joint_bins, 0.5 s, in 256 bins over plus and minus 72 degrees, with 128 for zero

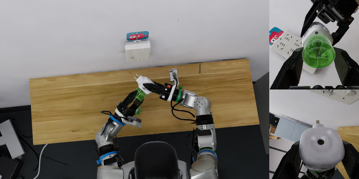R joints -40 -17 -2 22 75 63 29, 334 17 237, 35 93 7, 36 -7 -93, 55. L joints -15 -3 19 13 66 -65 -2, 299 45 221, 69 -65 31, -11 -51 -85, 45. Camera 28 64 1481, 22 0 -97, -2 -100 0

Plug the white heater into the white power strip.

128 128 128 127 128 128 128 44 126 124 136 130 138 122 134 212
